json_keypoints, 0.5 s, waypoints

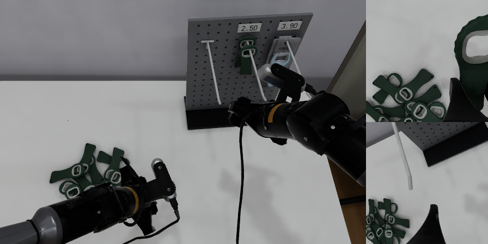R 340 -122 323, 52 20 -83, -22 -91 -36, 68. L 232 93 170, 38 -23 -90, -88 -39 -27, 30. Camera 7 23 844, 53 -1 -84, -1 -100 1
{"right": {"points": [277.4, -146.4, 422.4, 349.5, -82.6, 338.4, 329.8, -162.0, 306.9]}, "left": {"points": [186.6, 120.4, 277.6, 209.7, 83.6, 163.0, 253.5, 103.3, 176.4]}}

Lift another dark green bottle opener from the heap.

{"right": {"points": [243.5, -85.7, 379.9, 292.0, -13.0, 286.7, 215.1, -47.1, 261.4]}, "left": {"points": [187.2, 119.8, 279.9, 216.7, 84.5, 167.6, 249.1, 99.1, 177.6]}}
